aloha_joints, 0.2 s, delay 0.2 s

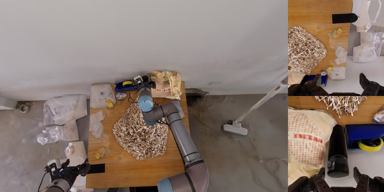R joints 105 -47 68 -154 -101 12, 853 8 218, 70 -1 -71, 1 100 0, 69. L joints 71 -126 113 -103 -83 -16, 374 358 405, 46 -2 -89, 1 100 -2, 88. Camera 467 25 1280, 25 -1 -97, -3 -100 0
[1.243, -2.200, 1.966, -1.795, -1.441, -0.285, 1.00, 1.836, -0.825, 1.184, -2.682, -1.761, 0.214, 0.79]

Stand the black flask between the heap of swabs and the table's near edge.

[1.243, -2.200, 1.966, -1.795, -1.441, -0.285, 1.00, 1.838, -0.814, 1.175, -2.684, -1.768, 0.221, 0.79]
